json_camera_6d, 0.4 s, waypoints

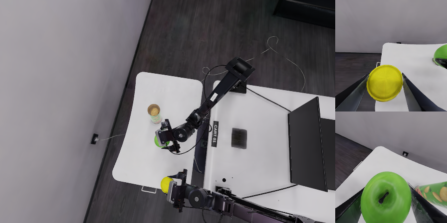R -33 147 795, -73 41 54, -32 -91 26, 77. L 3 339 714, -83 0 56, 18 -95 26, 70. Camera 978, -1 -27 -96
{"right": {"position": [-0.033, 0.147, 0.795], "rotation": [-0.600, -0.018, -0.799, -0.319, -0.911, 0.260], "gripper": 0.077}, "left": {"position": [0.003, 0.339, 0.714], "rotation": [-0.530, -0.316, -0.787, 0.179, -0.949, 0.261], "gripper": 0.070}}

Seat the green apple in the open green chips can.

{"right": {"position": [-0.013, 0.064, 0.730], "rotation": [-0.601, -0.004, -0.799, -0.323, -0.913, 0.248], "gripper": 0.067}, "left": {"position": [0.000, 0.332, 0.724], "rotation": [-0.523, -0.326, -0.788, 0.197, -0.945, 0.261], "gripper": 0.059}}
